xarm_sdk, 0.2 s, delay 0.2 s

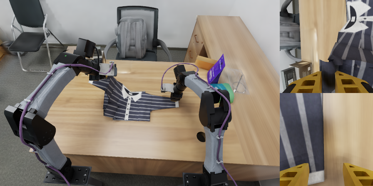R 478 -206 33, 19 14 -97, 98 -11 18, 37. L 441 181 265, 53 -31 -79, -83 -2 -55, 11. Camera -72 -22 818, 58 3 -81, 6 -100 0
right.set_servo_cartesian([478.5, -206.0, 33.3, 169.7, -9.1, 85.5])
right.set_gripper_position(337)
left.set_servo_cartesian([440.8, 181.1, 264.6, -145.0, -15.8, -99.3])
left.set_gripper_position(102)

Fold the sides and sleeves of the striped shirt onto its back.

right.set_servo_cartesian([476.8, -204.3, 21.6, 169.8, -9.2, 85.0])
right.set_gripper_position(342)
left.set_servo_cartesian([440.8, 181.1, 264.5, -145.1, -15.8, -99.2])
left.set_gripper_position(0)
